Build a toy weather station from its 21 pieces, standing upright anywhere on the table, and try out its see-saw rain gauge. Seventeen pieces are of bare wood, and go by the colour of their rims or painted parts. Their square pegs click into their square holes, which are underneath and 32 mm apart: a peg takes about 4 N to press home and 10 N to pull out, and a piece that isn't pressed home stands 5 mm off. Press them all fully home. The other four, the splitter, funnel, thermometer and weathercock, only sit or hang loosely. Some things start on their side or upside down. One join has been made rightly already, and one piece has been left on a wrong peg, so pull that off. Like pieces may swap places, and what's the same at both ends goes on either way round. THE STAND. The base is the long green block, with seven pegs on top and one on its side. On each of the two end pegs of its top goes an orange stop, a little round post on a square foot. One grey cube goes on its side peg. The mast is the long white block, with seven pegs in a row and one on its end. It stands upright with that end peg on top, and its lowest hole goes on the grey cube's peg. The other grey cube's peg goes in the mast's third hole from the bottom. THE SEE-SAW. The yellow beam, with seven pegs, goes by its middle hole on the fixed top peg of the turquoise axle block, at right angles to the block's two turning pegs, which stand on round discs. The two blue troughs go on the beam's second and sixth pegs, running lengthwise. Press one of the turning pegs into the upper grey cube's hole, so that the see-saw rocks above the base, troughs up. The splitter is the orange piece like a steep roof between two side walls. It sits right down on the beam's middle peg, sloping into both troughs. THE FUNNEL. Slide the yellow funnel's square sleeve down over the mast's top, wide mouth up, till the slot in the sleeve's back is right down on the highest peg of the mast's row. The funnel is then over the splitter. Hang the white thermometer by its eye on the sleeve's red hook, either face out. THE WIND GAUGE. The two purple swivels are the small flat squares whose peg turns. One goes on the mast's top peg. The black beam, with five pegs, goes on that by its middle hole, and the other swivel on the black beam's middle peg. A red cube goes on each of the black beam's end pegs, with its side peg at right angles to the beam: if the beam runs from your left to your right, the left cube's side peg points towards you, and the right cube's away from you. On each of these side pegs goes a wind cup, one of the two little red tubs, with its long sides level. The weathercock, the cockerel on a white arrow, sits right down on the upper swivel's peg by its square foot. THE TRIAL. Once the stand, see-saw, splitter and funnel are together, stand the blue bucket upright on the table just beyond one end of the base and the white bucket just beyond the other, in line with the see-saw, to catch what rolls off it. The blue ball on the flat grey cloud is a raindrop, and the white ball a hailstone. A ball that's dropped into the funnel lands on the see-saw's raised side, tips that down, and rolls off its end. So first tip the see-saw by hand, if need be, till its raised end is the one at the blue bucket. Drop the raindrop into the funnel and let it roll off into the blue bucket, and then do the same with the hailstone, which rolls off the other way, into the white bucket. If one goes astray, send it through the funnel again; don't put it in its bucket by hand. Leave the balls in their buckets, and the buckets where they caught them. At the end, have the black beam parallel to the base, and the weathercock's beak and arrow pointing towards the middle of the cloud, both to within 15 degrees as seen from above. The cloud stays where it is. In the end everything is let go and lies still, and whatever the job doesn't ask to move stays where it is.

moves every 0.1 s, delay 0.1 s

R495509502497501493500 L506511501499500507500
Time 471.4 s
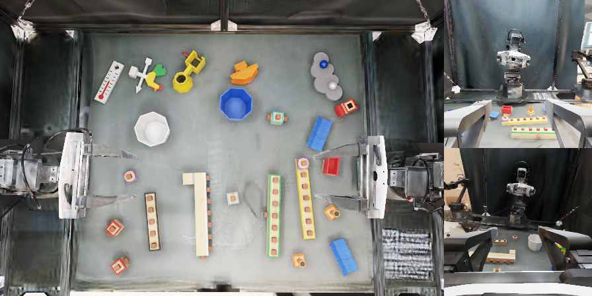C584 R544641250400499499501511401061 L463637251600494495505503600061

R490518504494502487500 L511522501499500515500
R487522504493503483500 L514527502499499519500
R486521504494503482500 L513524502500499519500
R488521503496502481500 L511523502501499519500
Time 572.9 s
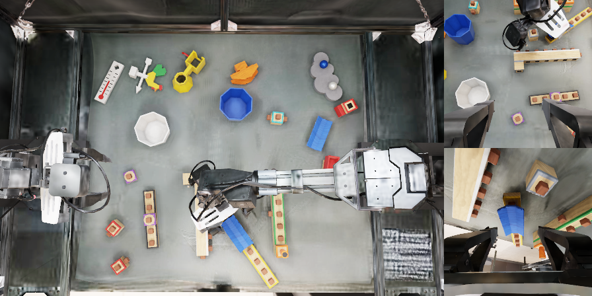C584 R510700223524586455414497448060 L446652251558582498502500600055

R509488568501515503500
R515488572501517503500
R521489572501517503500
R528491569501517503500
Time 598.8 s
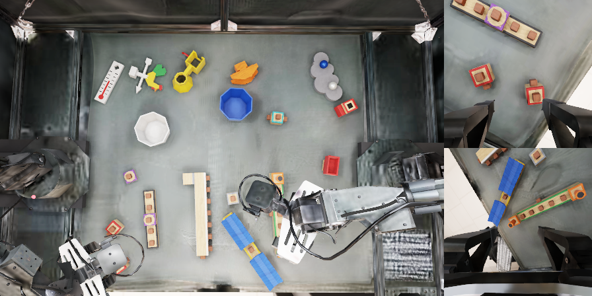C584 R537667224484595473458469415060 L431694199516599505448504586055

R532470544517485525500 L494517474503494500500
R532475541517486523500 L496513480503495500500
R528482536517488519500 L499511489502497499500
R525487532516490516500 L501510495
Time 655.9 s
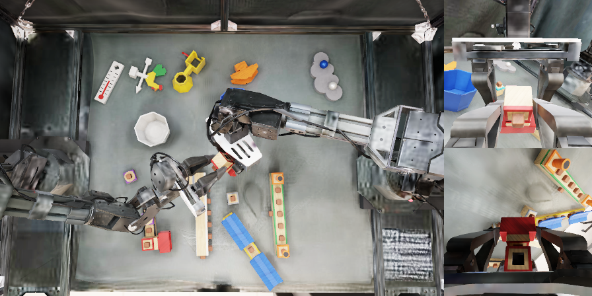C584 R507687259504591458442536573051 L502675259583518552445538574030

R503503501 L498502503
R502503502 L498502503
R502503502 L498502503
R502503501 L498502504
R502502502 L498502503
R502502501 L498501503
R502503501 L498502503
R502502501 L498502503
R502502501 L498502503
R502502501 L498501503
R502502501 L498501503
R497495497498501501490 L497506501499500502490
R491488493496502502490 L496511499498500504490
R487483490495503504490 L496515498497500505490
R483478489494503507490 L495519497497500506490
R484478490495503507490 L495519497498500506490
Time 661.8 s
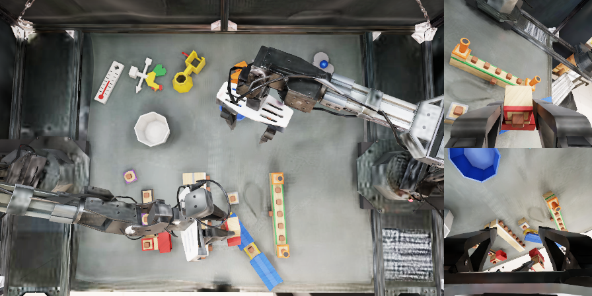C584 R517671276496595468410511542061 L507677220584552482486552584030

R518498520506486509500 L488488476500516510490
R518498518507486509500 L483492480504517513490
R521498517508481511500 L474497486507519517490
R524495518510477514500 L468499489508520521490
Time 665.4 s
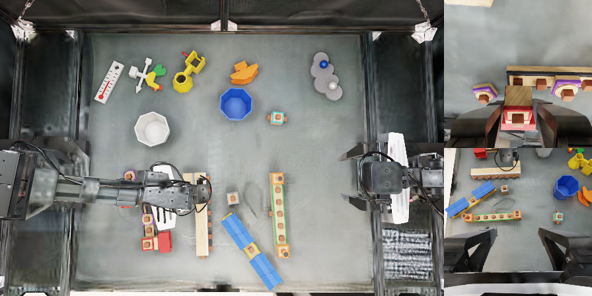C584 R560651250443582500499499400061 L451705238449586497491498600030

L501501500500499499490
hold
L501501500501499499490
L501502501502498499490
L501502501
L501503500
L500503500
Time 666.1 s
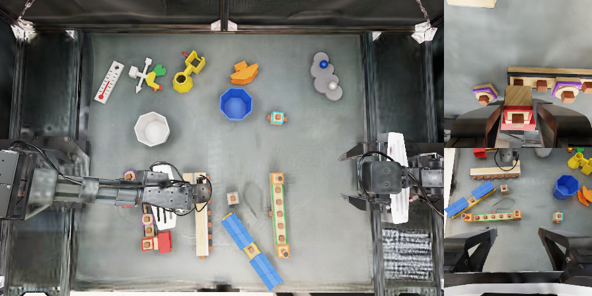C584 R560651250443582500498500400061 L451705238450586497490497599030

L500502500
hold
hold
L498502500
L497502500
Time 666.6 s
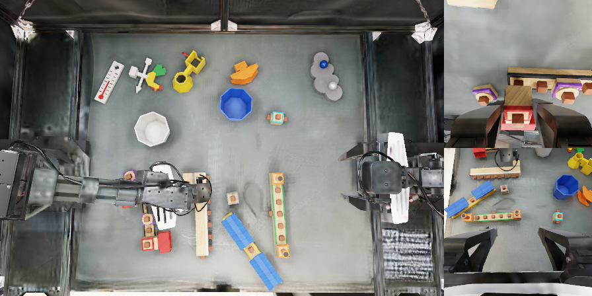C584 R560651250443582500498500400061 L451705238450587497489497599030

L498503501
L500504500
L501504500
L500505500
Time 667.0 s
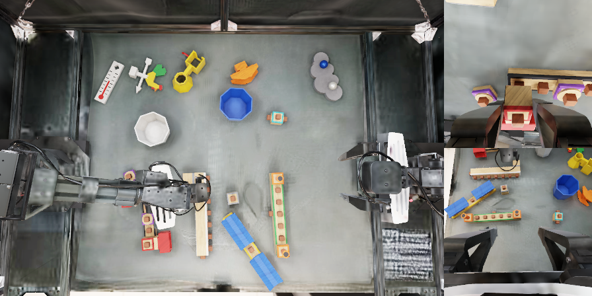C584 R560651250443582500498500400061 L450706239450587497489497599030

L499506500
L499507500
L499506500
L499505500
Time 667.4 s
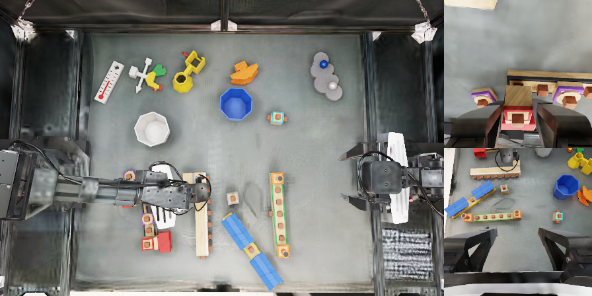C584 R560651250443582500498500400061 L450707239451587497489497599030

L499504500
L499504500
L498503500
L498503500
L499503501
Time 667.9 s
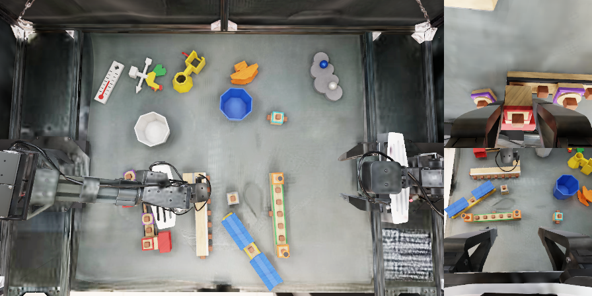C584 R560651250443582500498500400061 L450708239451587497489497599030

L499502500
hold
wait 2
L505503501499500499490
L510506502
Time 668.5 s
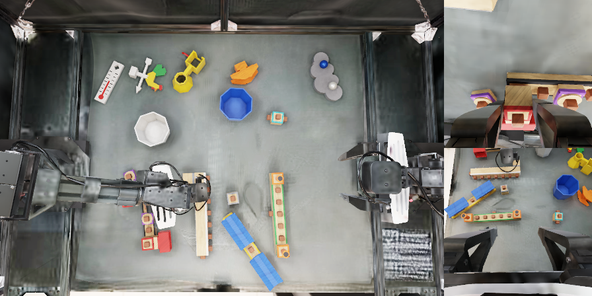C584 R560651250443582500498500400061 L450708239450587497489497599030

L508505502
L509505503500501497490
L510508503501501496490
L509508503501501496490
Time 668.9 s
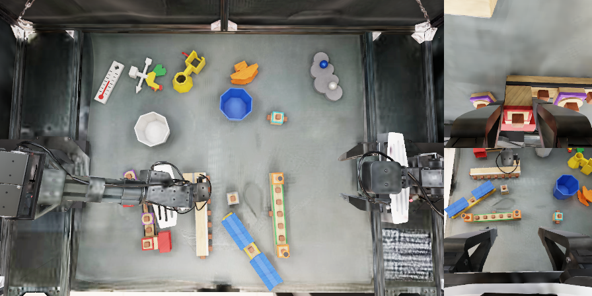C584 R560651250443582500498499400061 L450709239449586497489498599030

L509507503501501496490
L509507503501501496490
L509507503501501496490
L509507503501501496490
L503503501500500498490
L497499499499499501490
L498500500
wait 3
R498504499498501499495 L499500500500500500526
R496509499496503497494 L499500500500500500526
R494514497493507495500 L504492500500500499518
R493517497491511494500 L509484500500500498500
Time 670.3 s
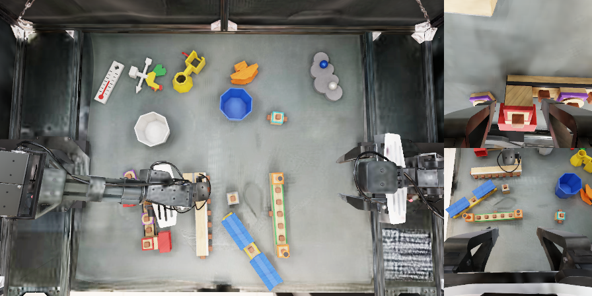C584 R559653249445583499497497400056 L450709239449586496489498599053

R492521495489515492500 L514475501500500497500
R491524494487517491500 L519468502500500495500
R489527492486520490500 L514465504499500491500
R488529491485522489500 L507465506499501486500
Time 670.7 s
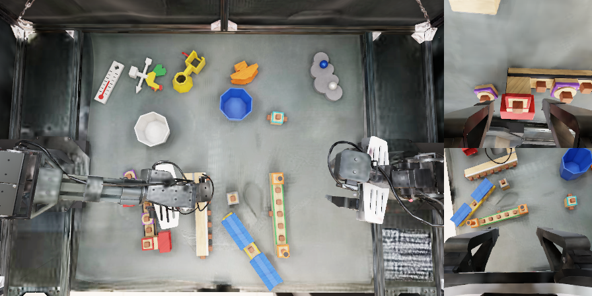C584 R556660248453588497477484404056 L452703239449586496489498599055

R488531491485524488500 L502461508499502479500
R487532491485524488500 L498459510499502474500
R487532491487525487500 L496455512500502469500
R487531491488525487500 L494451514500503466500
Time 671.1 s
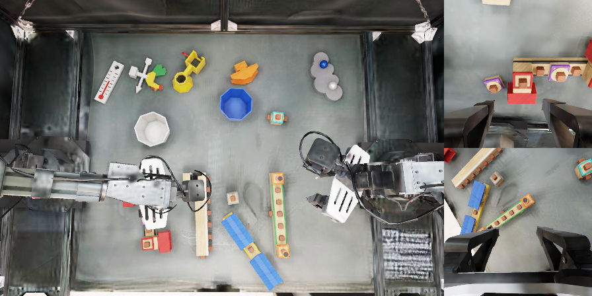C584 R551671244465594492446473420056 L452690241471596496491502600055

R487530491489526487500 L493449514501504465500
R485528490490526487500 L492449514501503465500
R484525490491526488500 L492452513502503467500
R484524490492525488500 L492455513503502469500
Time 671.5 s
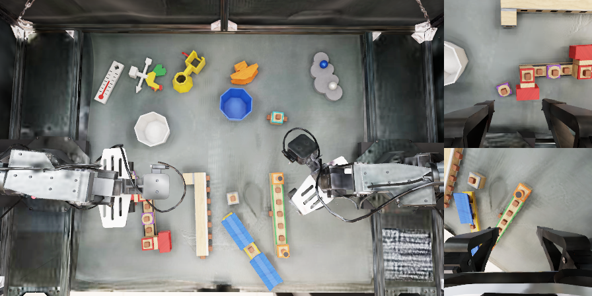C584 R548685241481598488418478448056 L449673246512599496497505600055

R484523490493524489500 L494459512503502473500
R484521490495523489500 L495464510503502476500
R485517491496520491500 L497470508503502480500
R487515491497517492500 L498474508503501483500
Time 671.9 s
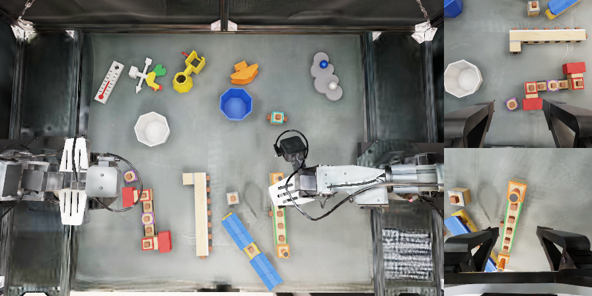C584 R544695239494599485403491478056 L446659249543590497500503600055

R490512493498514493500 L499481506503501487500
R490509493498512495500 L500485504502501490500
R493508494499507498500 L502491502502501494500
R495508495499503500500 L503496501
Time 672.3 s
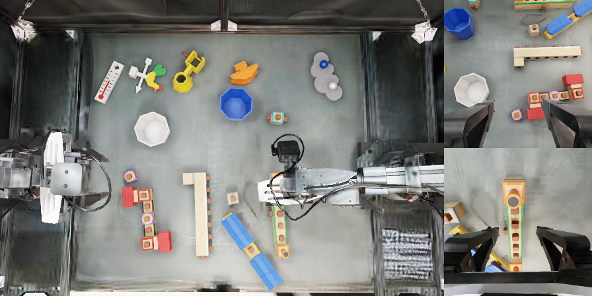C584 R541701237501599483400500495056 L445653251556583498501501600055

R496503496 L504499500
R497498498 L504499500
R498495498 L504499499
R499495498 L504499499
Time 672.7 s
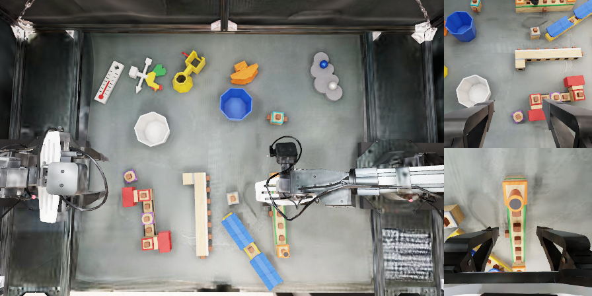C584 R540704236502598482400502498056 L445652252557582499501500600055

R498495499 L504499499
R498495499 L503499499
R498495499
R498495499 L501498500
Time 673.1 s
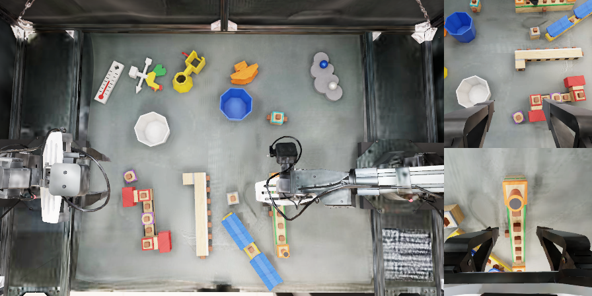C584 R540704236502598482400502498056 L445653252557582499502500600055

R499497500 L501497500
R499498499 L501498500
hold
hold
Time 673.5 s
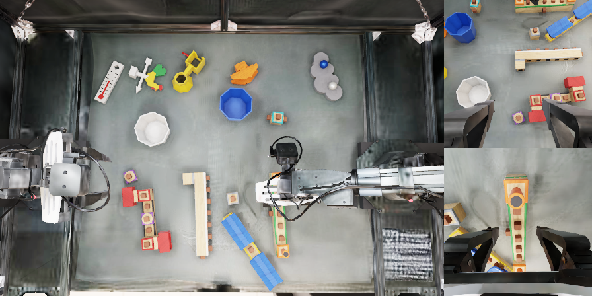C584 R540703236501598482400500498056 L446652251557582499502500600055

hold
R504509498
R508519498501499499500
R508527496
R506531496500498498500
R503526497
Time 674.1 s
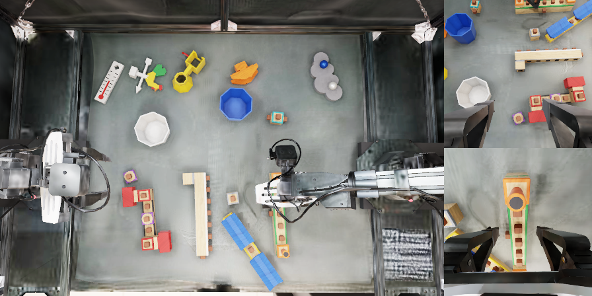C584 R540708234499598482400499497056 L446652251558582499502500600055

R502520498
R504513499500499498462
R505509499500499498462
R506507500500499498476
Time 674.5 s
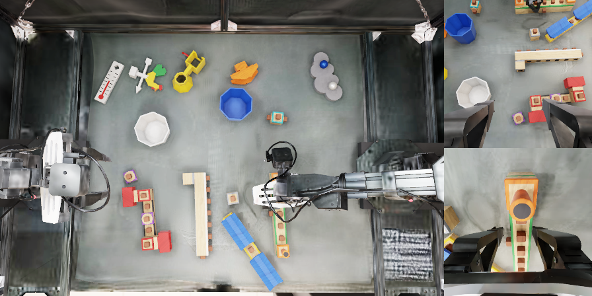C584 R539712234499598482400498497037 L446652251558582499502500600055

R506506500500499498487
R506506500501499498487
R506506500501499498487
R506506500
R505506500
R505506500
R505506500
R505505500
R505505500
R505505500
R505506500
R505506500
R505505500
R505505500
R505505500
R505506500
R501496500500500500490
R496485500500500502490
R495476503
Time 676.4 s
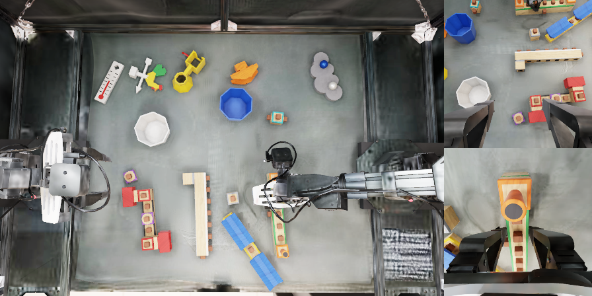C584 R539712234499598482400498496031 L446652251558582499502500600055

R493469506
R488471517500501501490
R484476527500502499490
R476480540500503499490
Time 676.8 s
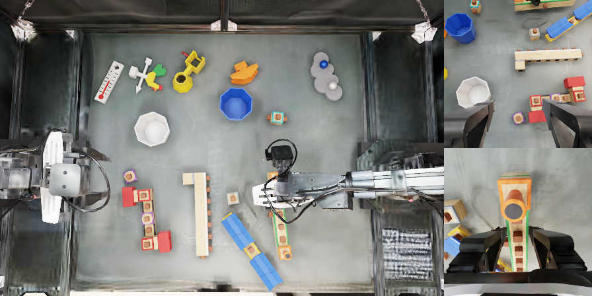C584 R538704235500598482400499494031 L446652251558582499502500600055

R471483546500503500490
R469489547501504501490
R470495545501504501490
R474502537
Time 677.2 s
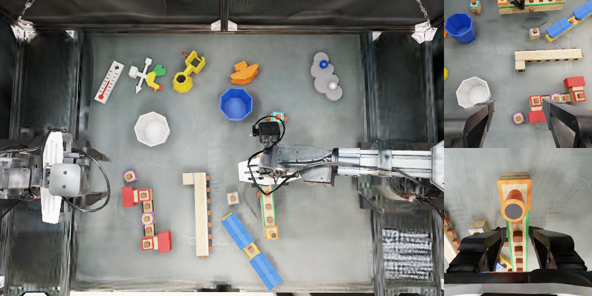C584 R529701249500598482400500497031 L446652251558582499502500600055

R477507532
R484512523
R489515516
R493513510
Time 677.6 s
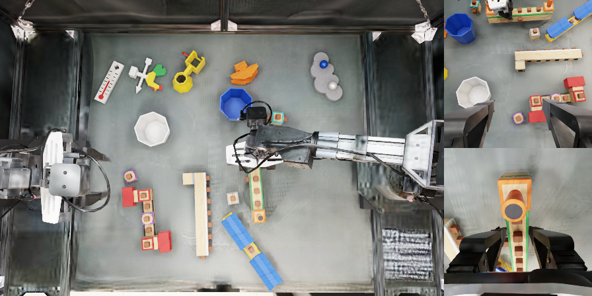C584 R523704258501598482400501498031 L446652251558582499502500600055

R495510507
R496504506
R498501506
R499499505
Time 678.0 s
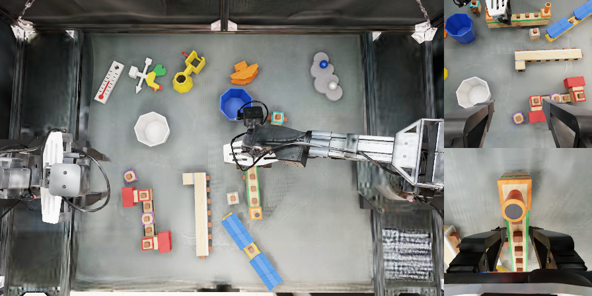C584 R522709259500599483400500497031 L446652251558582499502500600055

R499498505
R499498505
R499497505
R499497504
R499498502
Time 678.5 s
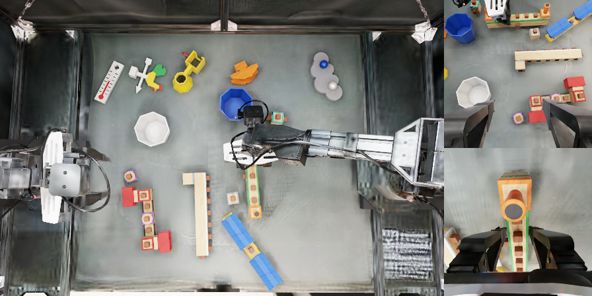C584 R522709260500599483400500498031 L446652251558582499502500600055

R499497501
R499498501
R499498501
R499498501
R499498500
R499498500
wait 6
R499502500500502500490
R499505500500504500490
R499507500500505500490
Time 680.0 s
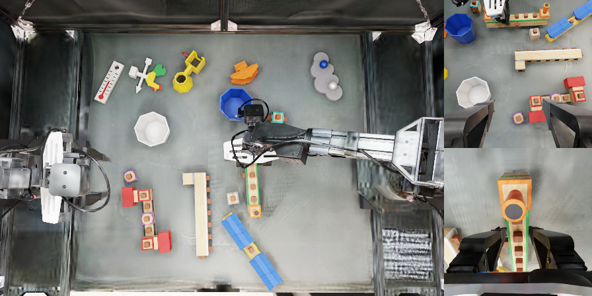C584 R521709260499599483400499499031 L446652251558582499502500600055

R500509500500505500490
R503512500499504499490
R505514499499503498490
R506513499499502497490
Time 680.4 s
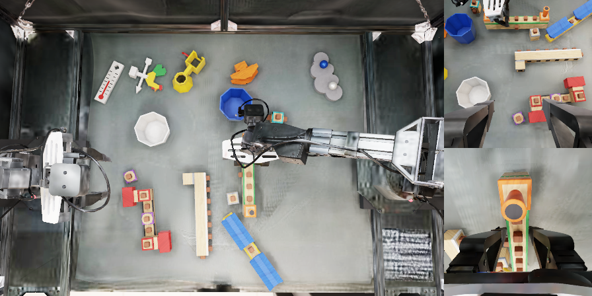C584 R520709261496599483400496503031 L446652251558582499502500600055

R506511499499501496490
R506510499499501497490
R506509499500501497490
R505508499
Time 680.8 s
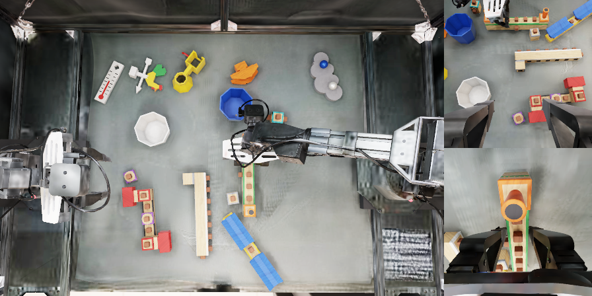C584 R520710261496598483400497504031 L446652251558582499502500600055

R505508498
R504507498
R503504499
R502502499
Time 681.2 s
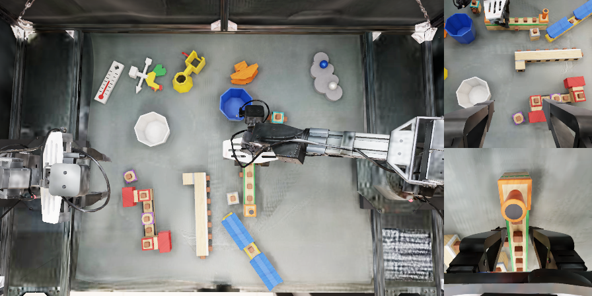C584 R521712261498598483400498504031 L446652251558582499502500600055

R501501499
R502501499
hold
hold
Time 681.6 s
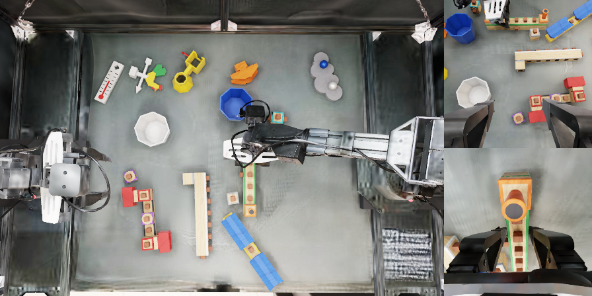C584 R521712261498598483400499505031 L446652251558582499502500600055

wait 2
R500500500500500500525 L505505499500499502500
R500500500500500500525 L510510498499499503500
R496489502500500502518 L517516495499499503500
R491478504500500504500 L522519493499498503500
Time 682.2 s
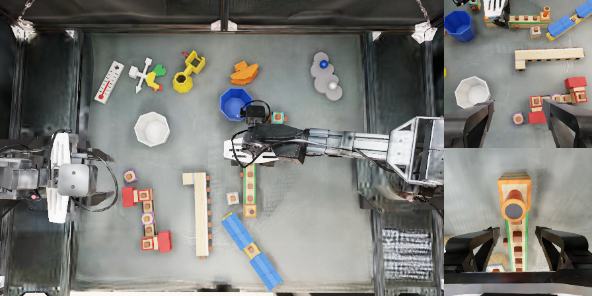C584 R521712261499599483400499505054 L448654251556583500501500600055

R492467506501499504500 L530525491499497503500
R494460506501498504500 L535529489499497504500
R504464504502493505500 L541536487500497505500
R511468502503488507500 L546540486500497506500
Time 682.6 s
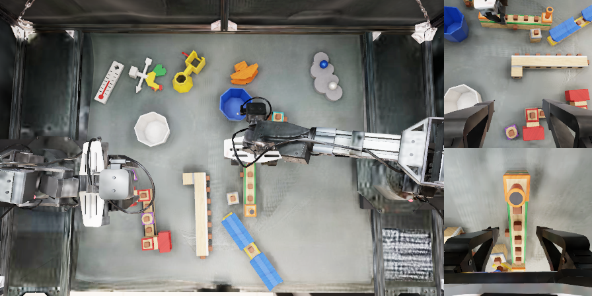C584 R521704261498599483400498502055 L459664248552586501496502600055

R517472499504482509500 L551540485500498505500
R520473497505479511500 L553538485499497504500
R521470495507476513500 L553538485499497504500
R522468493508473514500 L553537484500497505500
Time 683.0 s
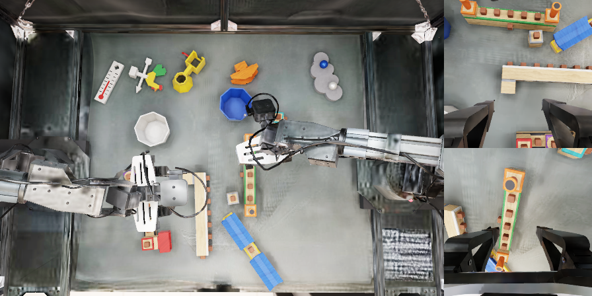C584 R528695261491599487403488480055 L476680243544590502491501600055

R522466491509472514500 L550534485500498504500
R522466491509472514500 L546531485500498503500
R523467491510472514500 L542525487500498502500
R523467491511472513500 L537521488500499502500
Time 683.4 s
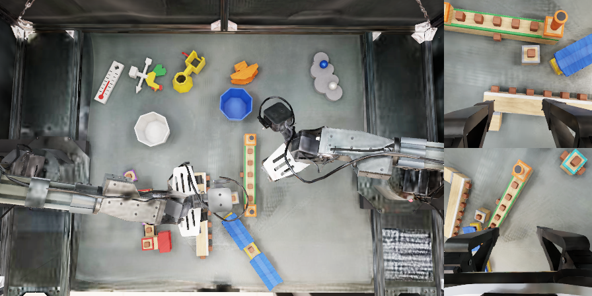C584 R536683258478597492419477447055 L493695239536593504488500599055

R522467491512472513500 L531515490500499501500
R523468491512472513500 L525512492
R524468491513473512500 L518507494
R523468491513474512500 L512505496500500499500
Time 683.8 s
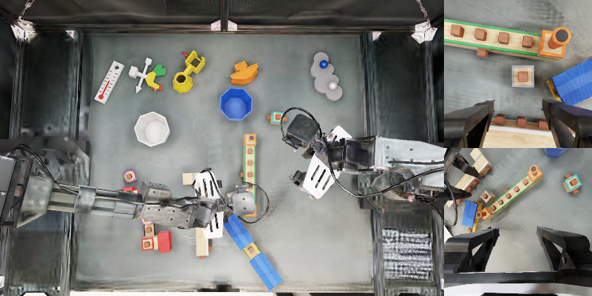C584 R545671255464593496446476419055 L502704236533594505486499599055

R522470490513475511500 L507498497
R521473492513477510500 L504493498
R518476493512480508500 L504489498
R516479493511482507500 L503489498
